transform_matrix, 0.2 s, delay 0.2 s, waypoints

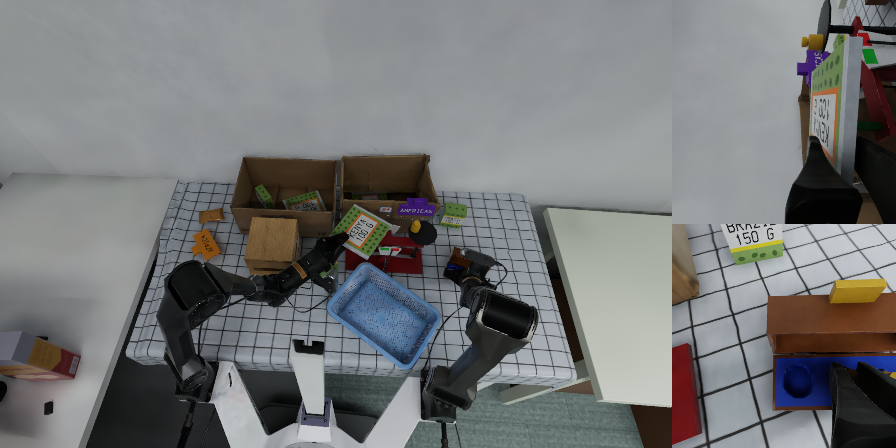R 342 -414 38, 66 -22 -72, -32 -95 0, 12. L 329 -39 196, 69 -72 1, 1 -1 -100, 29. Camera -155 -40 1026, 54 3 -84, 7 -100 2
right matrix: 0.682 -0.316 0.659 0.342 -0.229 -0.949 -0.218 -0.414 0.694 -0.002 -0.720 0.038; gripper: 0.012
left matrix: -0.719 0.009 0.694 0.329 -0.694 -0.009 -0.719 -0.039 0.000 -1.000 0.013 0.196; gripper: 0.029

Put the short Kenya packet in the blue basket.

right matrix: 0.686 -0.313 0.656 0.342 -0.227 -0.950 -0.216 -0.413 0.691 -0.001 -0.723 0.038; gripper: 0.005
left matrix: -0.724 0.000 0.689 0.329 -0.689 0.002 -0.724 -0.043 -0.001 -1.000 -0.001 0.193; gripper: 0.000
